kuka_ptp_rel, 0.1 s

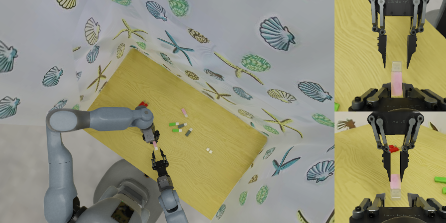R joints -56 47 -16 125 34 -37 6, 369 33 83, 52 64 -57, 77 -63 0, 37. L joints -42 -55 96 -92 -37 -1 57, 396 66 86, -26 -33 -91, -78 62 0, 19. Camera 468 23 1451, 9 6 -99, 56 -83 0

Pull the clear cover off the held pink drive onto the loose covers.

R: PTP_REL {A1 -0.07, A2 -0.02, A3 -0.05, A4 -0.01, A5 0.00, A6 0.07, A7 0.17}
R: GRIP(0.0)
L: GRIP(0.0)
